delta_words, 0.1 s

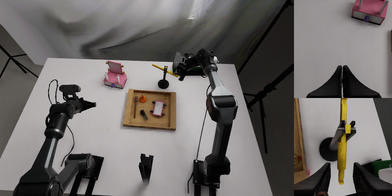R 170 752 630, -45 84 32, 27 -22 94, 30. L -312 703 390, -3 78 63, 100 1 5, 0. Camera 930, 0 86 51, 100 0 0

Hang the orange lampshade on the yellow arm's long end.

R left 11 up 4 near 25 tipnear 2 open 1 L right 0 tipaway 0
